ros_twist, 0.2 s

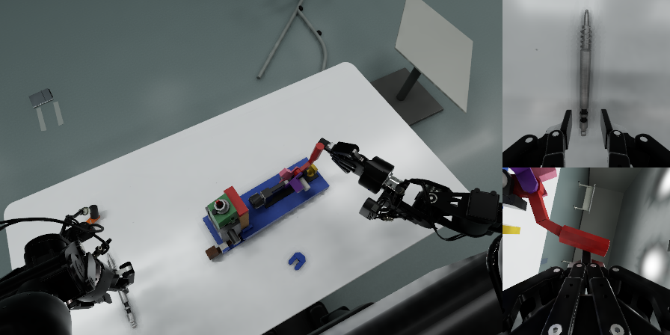R 420 -170 158, 91 41 -7, -2 21 98, 0. L 344 396 61, -9 0 -100, 7 -100 0, 37. Camera 136 167 847, 40 -20 -89, -45 -89 0

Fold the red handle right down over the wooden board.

right_twist: {linear: {x: -0.001, y: 0.055, z: 0.028}, angular: {x: -0.38, y: -0.22, z: 0.06}}
right_gripper: {position: 0.000}
left_twist: {linear: {x: 0.000, y: 0.000, z: 0.000}, angular: {x: 0.00, y: 0.00, z: 0.00}}
left_gripper: {position: 0.036}
